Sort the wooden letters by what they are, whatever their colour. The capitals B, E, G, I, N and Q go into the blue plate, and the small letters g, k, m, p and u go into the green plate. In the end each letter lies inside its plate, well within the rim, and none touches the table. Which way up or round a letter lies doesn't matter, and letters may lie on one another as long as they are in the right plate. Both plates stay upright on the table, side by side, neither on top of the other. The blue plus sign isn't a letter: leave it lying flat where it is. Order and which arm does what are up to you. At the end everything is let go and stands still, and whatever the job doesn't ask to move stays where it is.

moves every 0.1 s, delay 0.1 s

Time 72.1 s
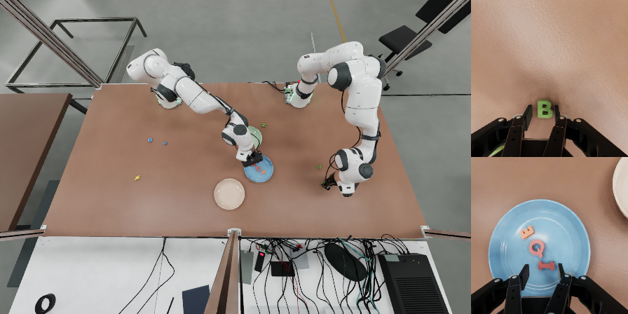C572 R529758323527594478408519466057e420661405 L647766290500600501433501425037e632636390

R456477499504505500510 L500501498499500500467
R450483500504506500500 L500501499500500500477
R449489502505506499500 L499501499500500500477
R450492504505507498500 L499501500500500500477
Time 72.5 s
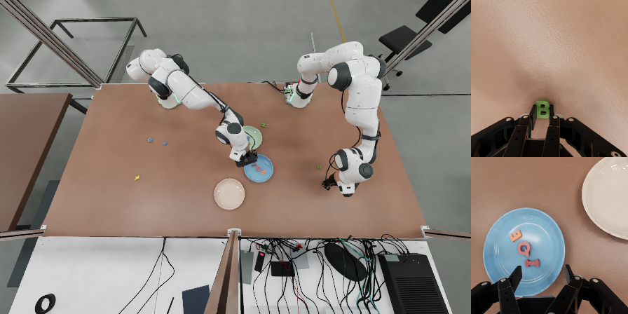C572 R518751320524594478406517471074e415650405 L647766290500600500433500425024e632636390

R453494505505507497500
R454495506505508497500 L500498500
R454495505505508497500 L501494500
R455495505505508497500 L501491500
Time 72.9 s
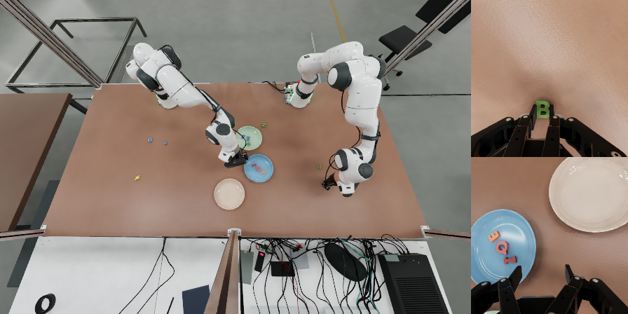C572 R502750318521595479404517479074e408640405 L646766290500600500433500425024e632636390

R455495503505508496500 L500485500
R455496502505509496500 L498479500
R457496502504509496500 L497475502
R458496502504509496500 L491473505501501500490
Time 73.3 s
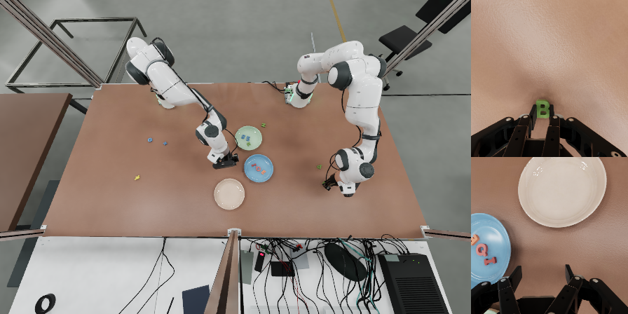C572 R487750317519596481402517488074e401633405 L646764289500600499433499425024e632635390

R458496502504509496500 L486472509502502500490
R459495501504509496500 L482473512502503500490
R459495500504509496500 L476475516502504499490
R459495500504510496500 L471477518502504499490
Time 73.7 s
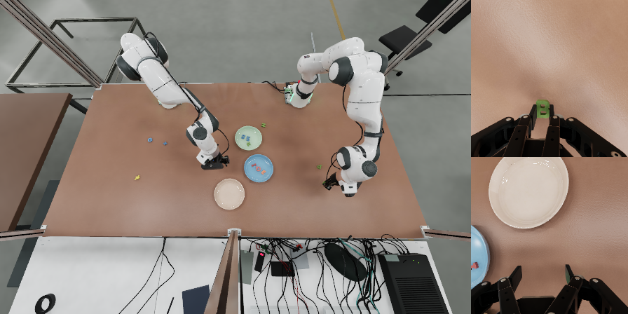C572 R472750316518597484402518499074e395628406 L642758288499600498432498426024e631632393

R460495499503509497500 L468479520502505498490
R460495499503509497500 L467482520502505498490
R459495498503510497500 L467484520502505498490
R460495497503510497500 L469486520502505497490
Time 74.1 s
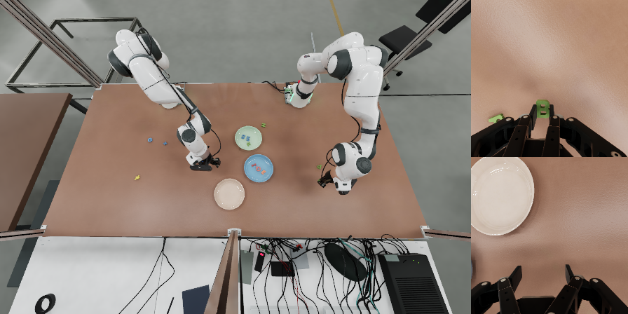C572 R458750315516598486402517509074e390624406 L632753291498600499429497429024e628627396

R459495497503511497500 L469488519502505497490
R458495497503511497500 L470490519501506497490
R459495497503510497500 L471491518501506496490
R459494497503511498500 L471492517501506496490
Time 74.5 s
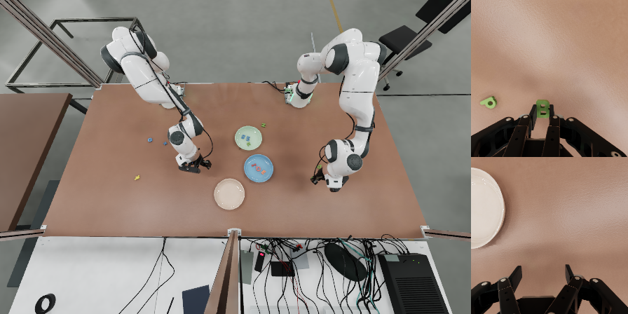C572 R443751314514598487404517521074e385621407 L620751295497600500426497433024e624624398

R459494497503511498500 L471492516500506496490
R460494497503511498500 L471492515500506496490
R460494497503511498500 L471493515499506496490
R459495497503511498500 L471493515499507496490
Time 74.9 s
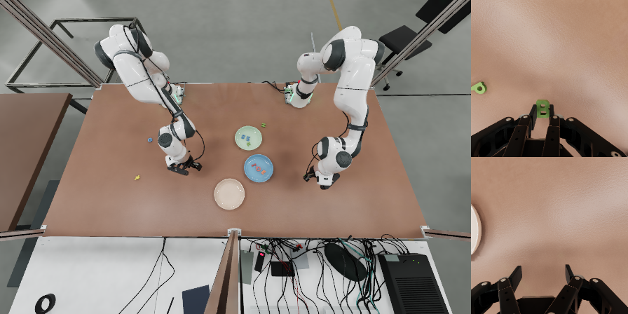C572 R429750312512599489407515532074e381619408 L609751299497600501422498437024e621623400

R460495497503511498500 L472494515499507496490
R460495497503511498500 L472494514499507496490
R460495496503511498500 L471494514499506496490
R461495496503511498500 L472493513499506497490
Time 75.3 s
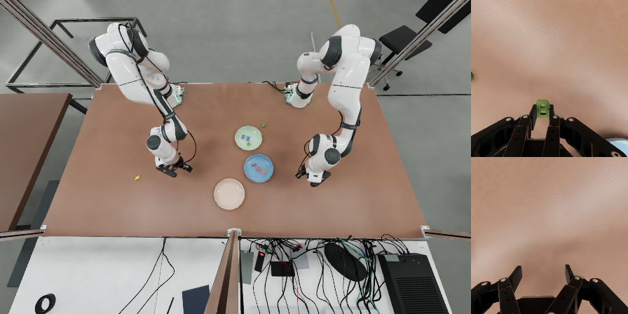C572 R414751311510599491411513543074e377618409 L599751303497600501419498442024e618621402

R461495495502511498500 L471493513499507497490
R461495495502511499500 L472493513499507496490
R462495495502511499500 L473494513499506496490
R462495495502511498500 L472494513499506496490
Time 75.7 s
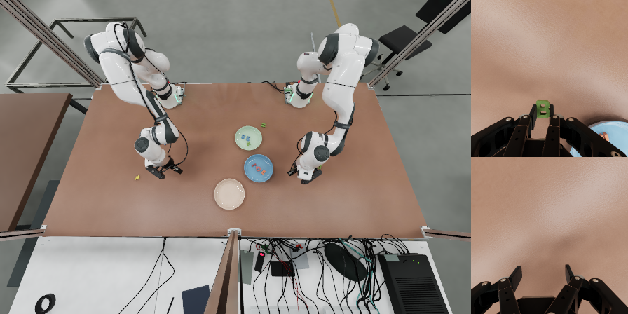C572 R399751309507599493416510553074e373617409 L588751306497600501415498447024e615621403

R461495494502511498500 L471495513499506496490
R461495494502511498500 L472495512498506497490
R461495493501511498500 L472495512498506497490
R462495492501510498500 L472496511498507497490
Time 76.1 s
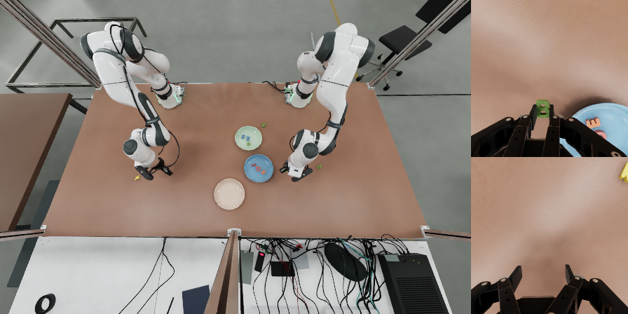C572 R385750309505600495422507563074e370616409 L577751310497600501413498451024e612620404

R463495491501510498500 L473496511499506496490
R463495490501510498500 L472497511499506496490
R462495488501510499500 L471499510499506496490
R463495486501509499500 L471500509499506496490
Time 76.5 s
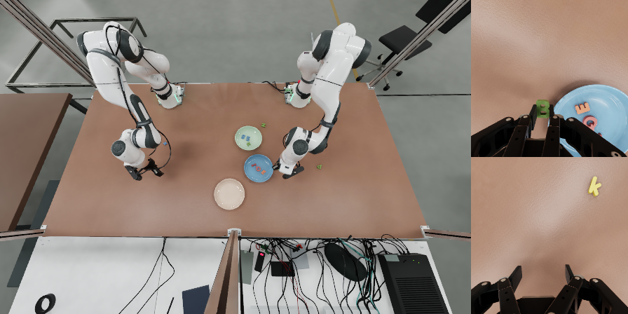C572 R370750309503600497429505571074e367616408 L566751314497600501410498456024e608620405

R463496484501509498500 L471504508499505496490
R462498482500509498500 L471507507499505496490
R462501481500509498500 L471510505499505497490
R461505480500508499500 L474514502499504497490
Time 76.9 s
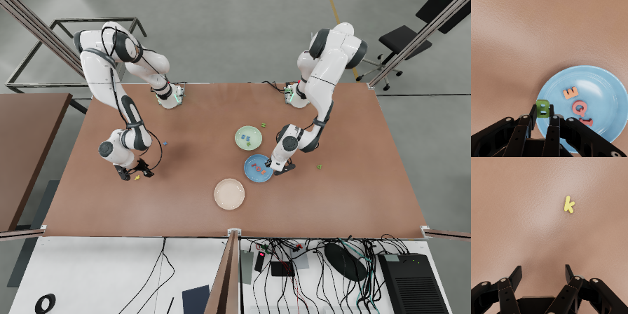C572 R356749308502600498436502577074e363616408 L556751319497600501408498461024e605621406

R461509479500508499500 L478517499498504497490
R462511478500508499500 L481518496498503497490
R463516478500507499500 L485519493498503497490
R463519478500507499500 L489519492498502497490
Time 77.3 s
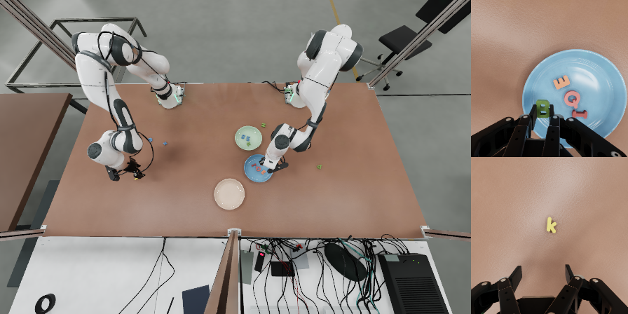C572 R342750307500600499443500582074e360618406 L549755322498600502407498464024e602622405

R465521478500507499500 L493518490498502497490
R477517479500504498500 L496513490498501497490
R484519479499503498500 L498511490498501497490
R490521480499503498500 L499509490498501497490
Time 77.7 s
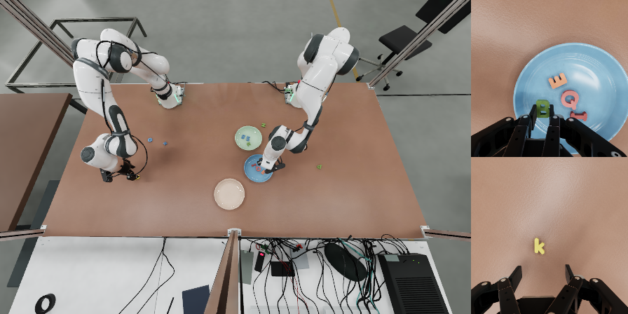C572 R331755306498600501449498586074e357622402 L547760322498600502407498464024e601625404

R493522481499502498500 L499508490498501497490
R493521481499502498500 L499508490498501497490
R496516481498502498500 L499507490498501497490
R498514481497501498500 L499506490498501497490
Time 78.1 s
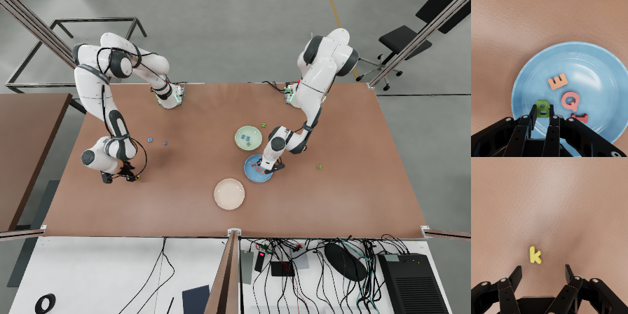C572 R327760306499600503451497587074e356626399 L547761322498600502407498464024e600626403

R500513482497501498500 L499506490498501497490
R502513482497500498500 L499506490498501497490
R502514482497500498500 L499506491498501498490
R502513482496500498500 L500505492
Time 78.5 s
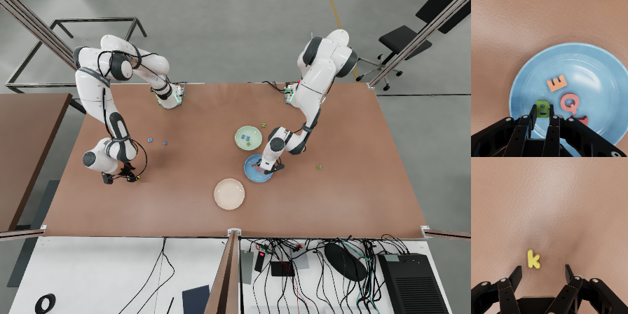C572 R327762306499600503452496588074e355627397 L546762322498600501406499465024e600627402

R502513481496500498500 L501504493
R502513482496500498500 L502502494
R502511482497499498500 L502502494
R503509482497499498500 L501501494
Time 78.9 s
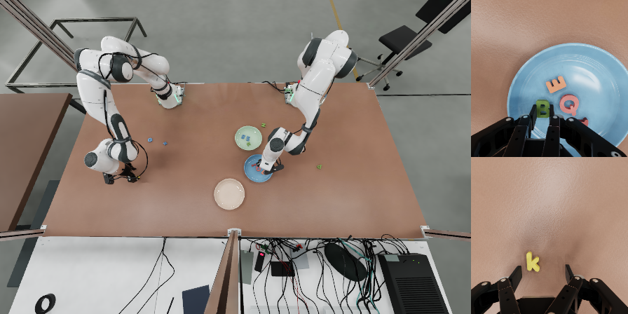C572 R326765306499600503452497588074e355629396 L546763321498600501406499465024e600627402

R503507482496499498500 L500501496
R503506482496499498500 L500501498
R503505482496499498500
R503505483497499498500
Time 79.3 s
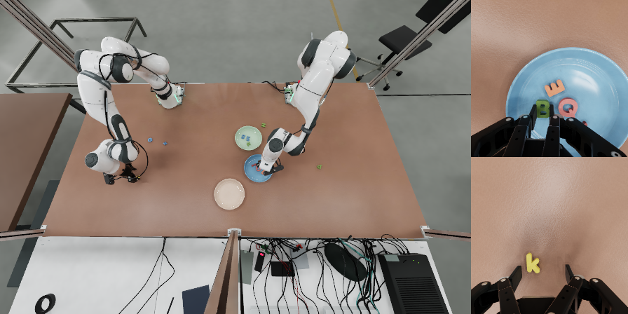C572 R326765305498600503452497588074e355629396 L546763320499600499406499465024e599628401

R503505485497499498500
R502505489
R501503494
R500501498
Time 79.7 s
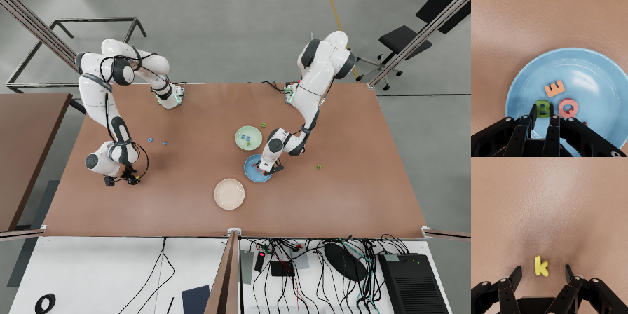C572 R327767301500600500452500588074e355631394 L546764319500600499406499465024e599628401

hold
R500497501
R501497502
R501498502
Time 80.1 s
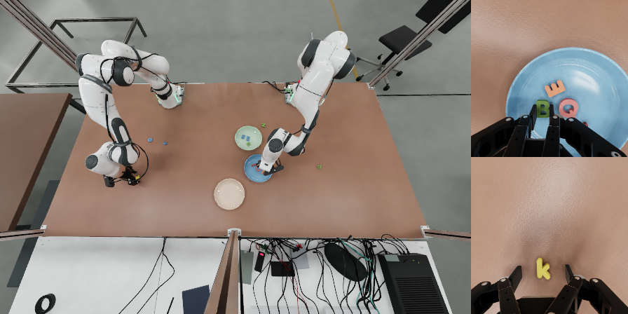C572 R327767301500600500452500588074e355632394 L546764320500600500406500465024e599628401

R501498503
R501498503
R501498503
R501498503
R501498503
R501498503501500500460 L500494501500500500540
R501497503501500500460 L500490501500500500540
R501498503501500500460 L502482501500501500540
R501498504501500500460 L503474502500501500540
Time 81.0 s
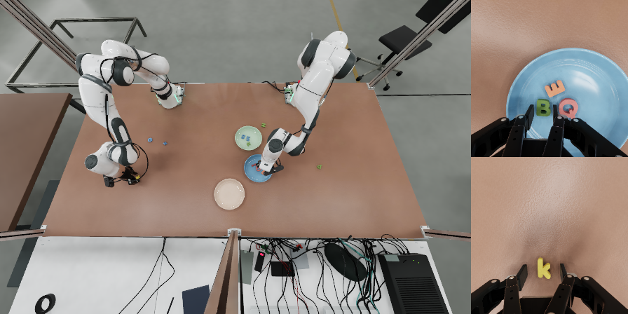C572 R327767300500600499452501588050e355632394 L546763319500600500406500465042e599628402

R501499504501500500460 L513470502500503500527
R501500504501500500468 L522469503501505500513
R500494503501500500481 L536473504501507500500
R500488501500500500481 L546479506501509501500
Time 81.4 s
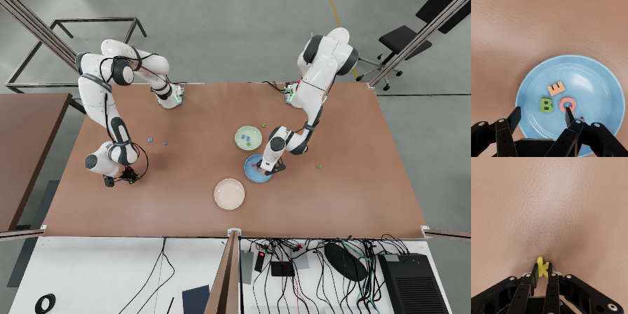C572 R327766301501600500452500588019e355631394 L549756318501600500406501467075e601625404

R500488500500499500481 L539486508501508501500
R504479502 L540490511501509502500
R509472505500498501490 L540491512500510502500
R509475505 L530493512500509502500
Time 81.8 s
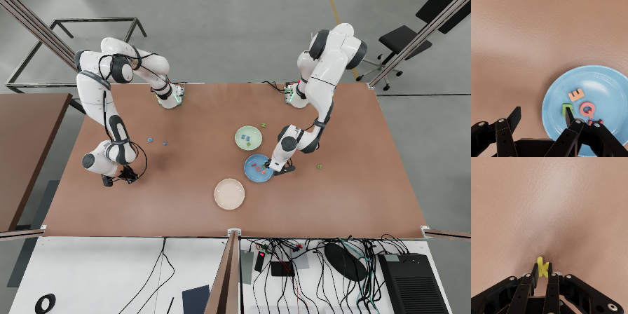C572 R328762301501600500452501587019e355629396 L562752317502600500404502473075e606621406

R519475510500497502490 L530493510500509503500
R527478514500496502490 L529494509499509503500
R532480517501496502490 L530495508499510503500
R537483519501495503490 L532495508499510503500
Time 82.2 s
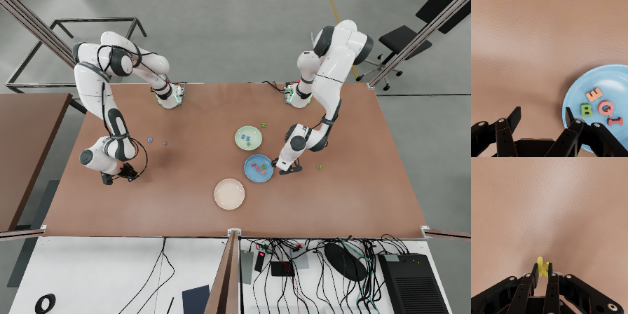C572 R335755303503600499449502586019e358624401 L572750317503600501402503480075e610618408

R538486519501496503490 L533495508499510503500
R539489519500497504490 L533495508499510503500
R539492518500497504490 L533496508499511503500
R539494517499497504490 L533496508499511503500
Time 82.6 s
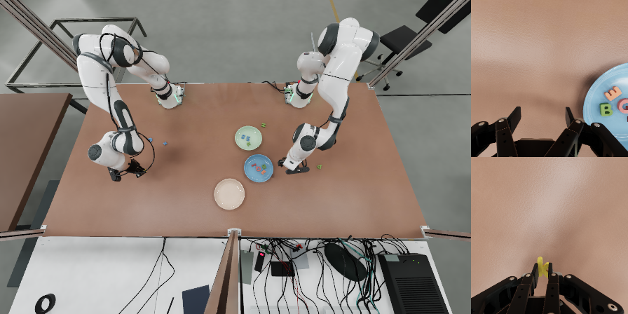C572 R348750308503600501444501583019e362618406 L583750317503600501401503488075e614616409

R538496515498497503490 L532496507499511503500
R538497515498497503490 L531496507499511503500
R538498514498497503490 L531496507499511503500
R538498514498497504490 L531496507499511503500
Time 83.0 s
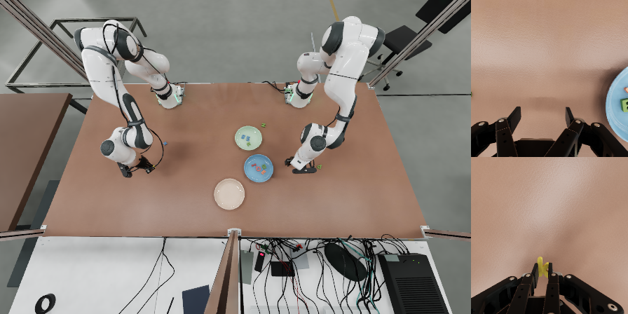C572 R362749314503600502439500580019e366615410 L594750317503600502400503498075e618615410

R539498513498496504490 L531496507498511503500
R539498512497496504490 L531496507498511503500
R539498511497496503490 L531497507498510503500
R539498511497496503490 L532497507499510503500
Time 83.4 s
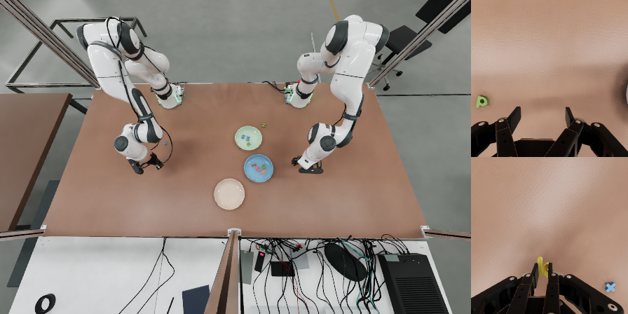C572 R376749320503600503435500576019e369612414 L605750317503600502400503507075e622614411

R539498511497496503490 L532497506499510503500
R539498511497496503490 L532498506498510503500
R539498511497496503490 L531499506498510503500
R540497511497496502490 L531500506498510503500
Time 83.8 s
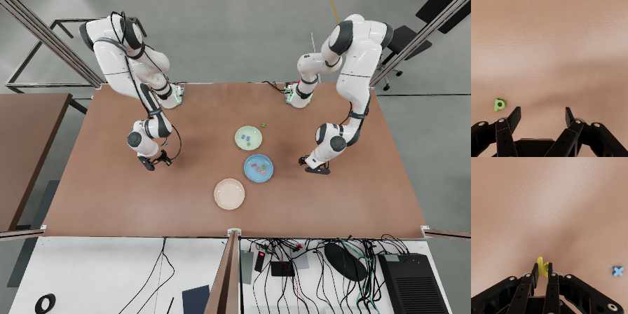C572 R389750325502600503430499571019e372611417 L615750317503600502401502516075e625613411

R540497510497496502490 L531500506498510503500
R540497509497496502490 L531501506498509503500
R540498509496496502490 L531503505498509503500
R540498508496496502490 L531504505498508503500
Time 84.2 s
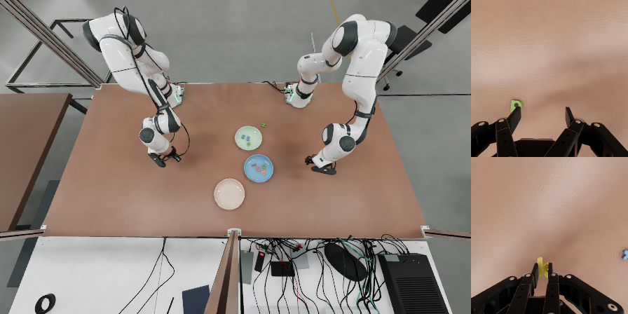C572 R403749331502600503426500567019e375610419 L626751318502600502403502524075e629613411

R541498509496496502490 L529508504498508503500
R542498509497496502490 L528512503498508503500
R542498509497496502490 L527516502498508503500
R542498508497495502490 L521520501498507503500
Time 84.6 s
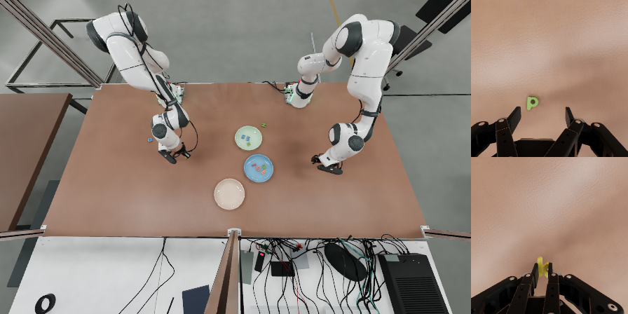C572 R416749336502600503421500562019e379610421 L636753319502600502405502531075e632613411

R543498507496495502490 L516524500498506503500
R543498506496496502490 L512525499498505502500
R544498505496496502490 L507524499498504502500
R546498504497496501490 L504522498498503502500
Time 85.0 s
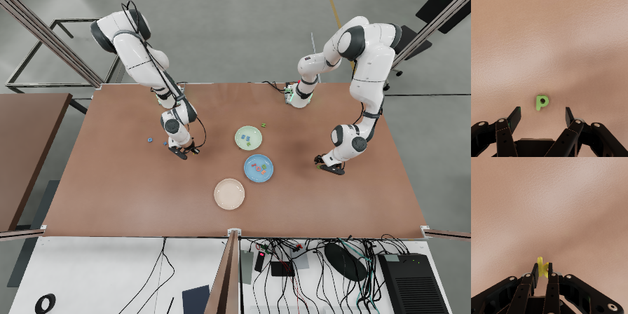C572 R429749343501600503417499556019e382610422 L642758319502600502406501535075e635615409

R547498502497496501490 L503519498498503502500
R548499501497496501490 L502516497498503502500
R548501501497496502490 L502514497498503502500
R548503501498496502490 L502513497498502501500
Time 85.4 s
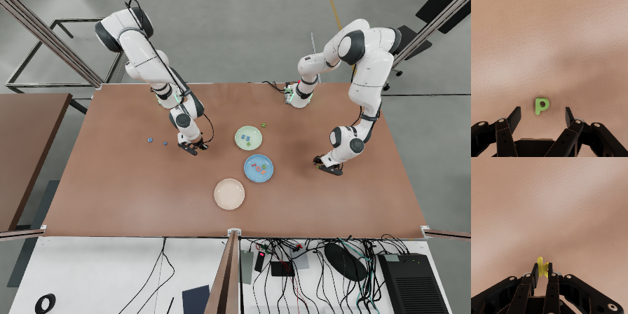C572 R442748348502600502414501550019e385610424 L643762320501600502407501536075e635617407

R550505501498496502490 L502512496
R551506501498496502490 L502511496
R551506501498497502490 L502510496
R551506501499497502490 L502508496
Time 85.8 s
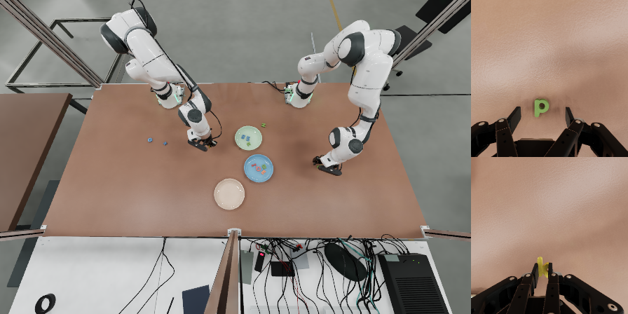C572 R455747353502600501410501544019e389611424 L643765320501600502407500536075e636618406

R551506501499497502490 L502506496
R551506500498497502490 L502505495
R552507500498497502490 L502505495
R553507501498497502490 L502505497
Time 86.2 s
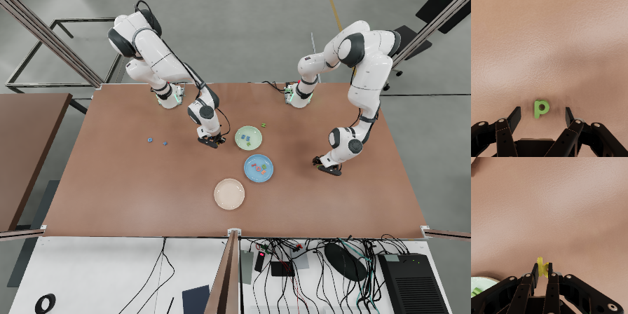C572 R469747358502600502408501539019e394614424 L643765319501600501407501536075e636619405

R553507502498497501490 L501504498
R554508502498498501490 L501502499
R554510502498498501490
R553511502498498502490
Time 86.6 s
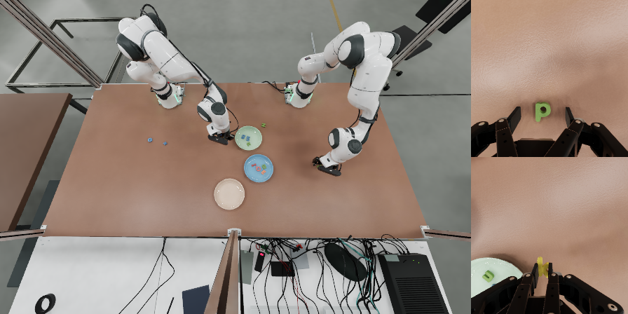C572 R482747364502600502406501534019e400617423 L643767319501600500407501537075e636620404

R554513501498498502490
R554515501498498502490
R554517501 L498499501
R549522500498499501490 L498499501
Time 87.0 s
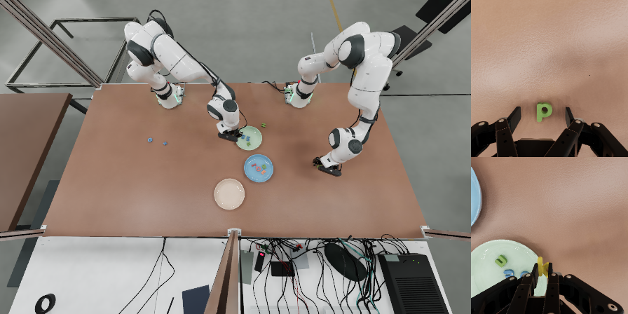C572 R496749369501600502404500529019e406623422 L644767319501600500407501538075e636620404

R543525497 L498499501
R536527495 L498499501
R530525493497501501490 L498499501
R525522492497501501490 L498499501
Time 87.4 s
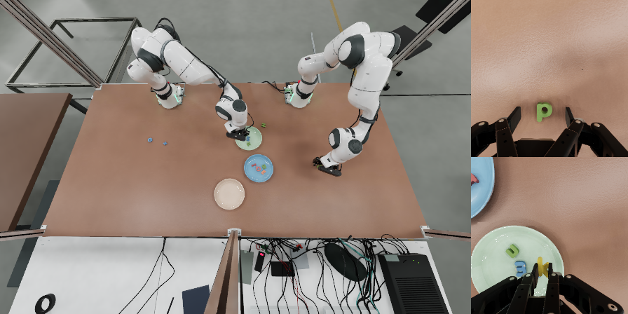C572 R506754372501600503403500526019e413629421 L644767319501600500407501538075e636620404

R521517491497501501490 L498499501
R516515490497502501490 L498499501
R513515489497503501490
R510516489497503501490
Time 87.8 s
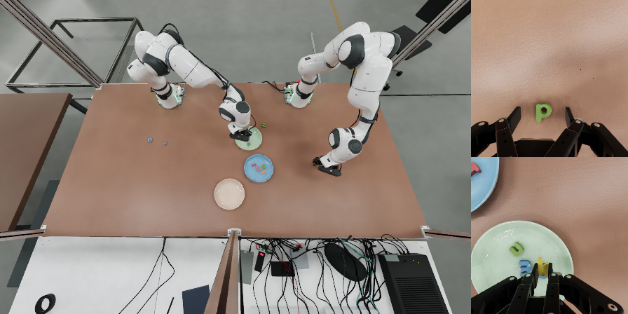C572 R510757373501600503403500525019e416633420 L643767319501600500407501537075e636620404

R509517489497503501490
R509517489497503501490
R510517488497503501490
R510514488497503500490
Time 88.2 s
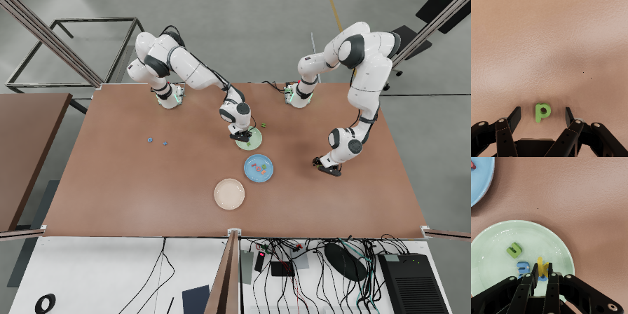C572 R509760373500600504403500525019e416634419 L643766319500600500407501537075e636620404

R510511488496503500490
R510509488496503500490
R510508488496503500490
R510508488496503500490
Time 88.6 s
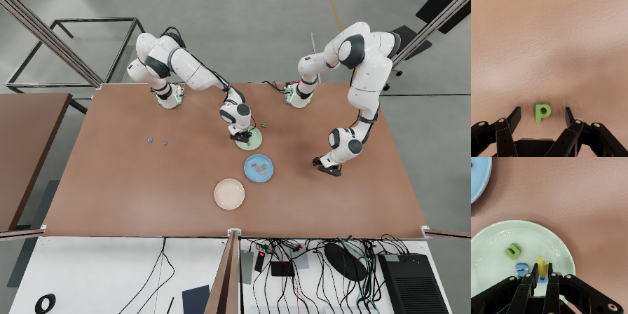C572 R509761373500600504403499525019e417635419 L643766319500600500407501537075e636620404

R510508488496503500490
R510508490497502500490
R507507493
R504505495
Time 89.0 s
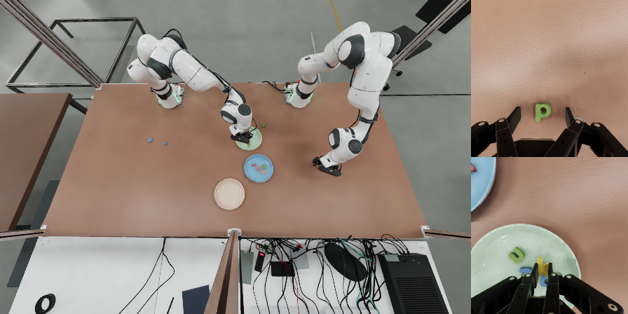C572 R511762371500600501404500527019e418637418 L643767319500600500407500537075e636620404

R501501497
R499498499
R498497500
R498497501
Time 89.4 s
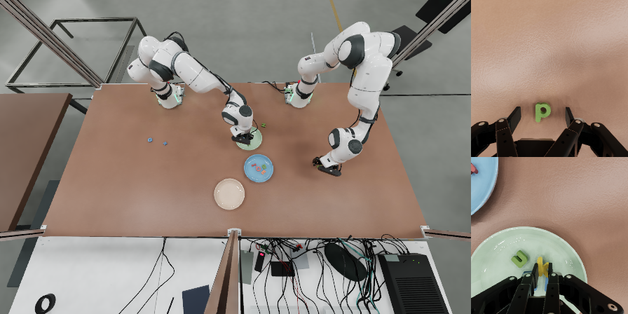C572 R513764370500600500404500527019e419639418 L643767319500600500407500537075e636620404

R498497502
R497497502
R497497502
R497497502
R497498502
R497498502
R497499502
R496500503
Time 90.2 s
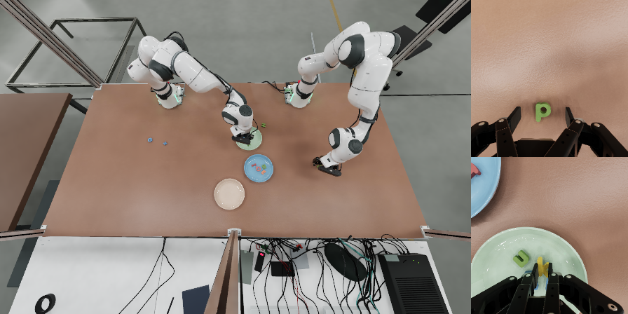C572 R513763369501600500404501527019e419639418 L643766319500600500407500537075e636619405

R496500503
R497500503
R498500502
hold
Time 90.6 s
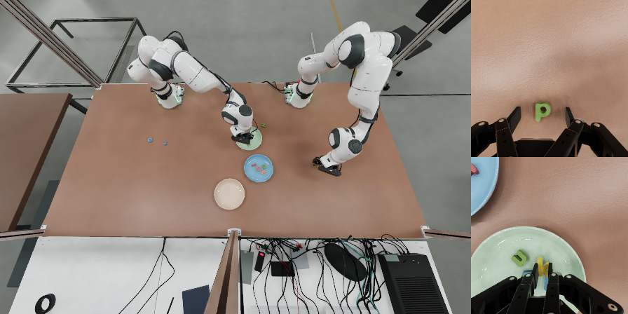C572 R512763370500600500404500527019e419638418 L643766319500600500407500537075e636619405

hold
hold
hold
R500494500500500500540 L500501499500501500460
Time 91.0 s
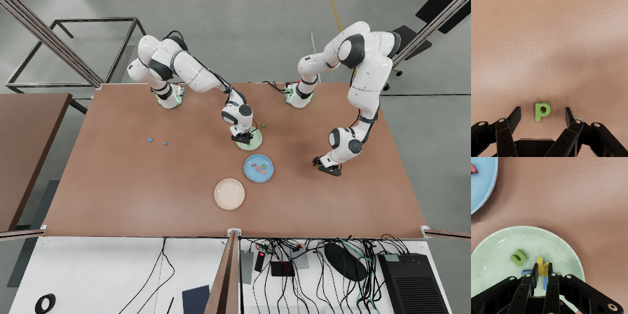C572 R512763370500600500404500527019e419638418 L643766319500600500407500537075e636619405

R500487500500500500540 L500501499500501500460
R494477500500499500540 L500501499500501500460
R488468500500499500540 L500501499500501500460
R474470501500498500533 L501501499500500500461
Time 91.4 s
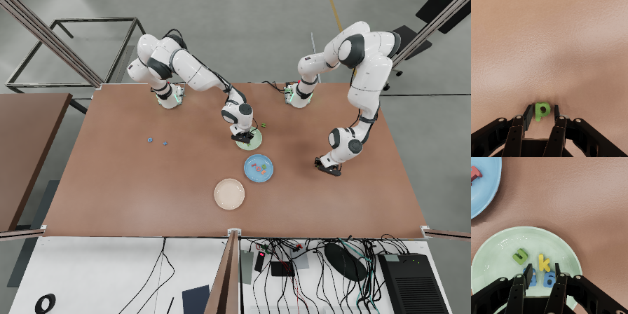C572 R512759370500600500404500527047e417636419 L643766319500600500408500538037e636619405

R461474501501497499521 L501501499500500500467
R455481501501496499509 L501501499500500500477
R451487501501495499500 L500501499500500500477
R452491503502494498500 L500501499500500500477
